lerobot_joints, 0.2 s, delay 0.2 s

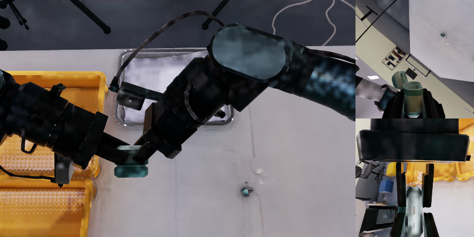R joints -94 -47 70 -84 44 -65 55, 298 57 316, -47 67 -57, 79 4 -61, 23. L joints -60 72 -46 -98 -40 -68 135, 295 95 314, -31 -85 -43, 77 4 -64, 22. Camera 131 -6 860, 39 -1 -92, -1 -100 0
{"right_j1.pos": -93.6, "right_j2.pos": -47.3, "right_j3.pos": 70.2, "right_j4.pos": -84.5, "right_j5.pos": 43.7, "right_j6.pos": -65.1, "right_j7.pos": 55.4, "right_grip.pos": 49, "left_j1.pos": -59.9, "left_j2.pos": 72.0, "left_j3.pos": -45.5, "left_j4.pos": -98.2, "left_j5.pos": -39.8, "left_j6.pos": -68.1, "left_j7.pos": 134.9, "left_grip.pos": 45}

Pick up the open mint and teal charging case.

{"right_j1.pos": -93.7, "right_j2.pos": -47.6, "right_j3.pos": 69.9, "right_j4.pos": -84.1, "right_j5.pos": 43.4, "right_j6.pos": -65.9, "right_j7.pos": 55.1, "right_grip.pos": 75, "left_j1.pos": -59.9, "left_j2.pos": 72.0, "left_j3.pos": -45.5, "left_j4.pos": -98.2, "left_j5.pos": -39.8, "left_j6.pos": -68.1, "left_j7.pos": 134.9, "left_grip.pos": 0}
